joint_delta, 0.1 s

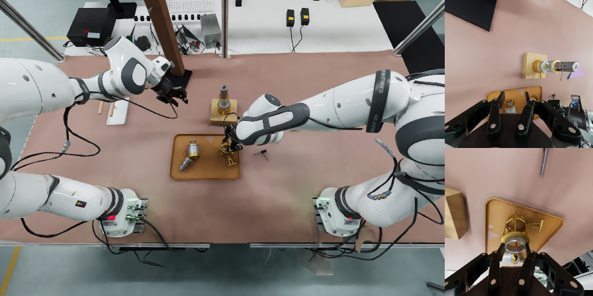R joints 31 19 29 -131 47 162 87, 273 6 103, -17 47 -86, -95 -32 1, 52. L joints -16 -3 -13 -136 -33 140 -5, 446 220 225, 0 -41 -91, 1 -91 41, 52. Camera -53 17 935, 35 1 -94, -1 -100 -1

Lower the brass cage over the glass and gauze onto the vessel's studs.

R503435486499475436548459 L500500500500500500500501
